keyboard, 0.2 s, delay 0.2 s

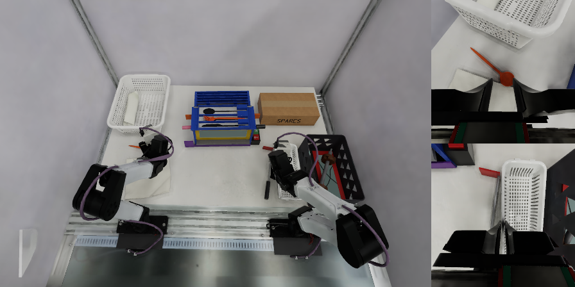R 268 914 406, 14 71 69, 99 -12 -7, 7. L -286 910 506, -40 52 75, 88 -1 47, 47. Camera 960, 0 86 51, 100 0 0

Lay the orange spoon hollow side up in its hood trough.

R> x7 L> a7 r2 w2 k1 q8 l1 x8
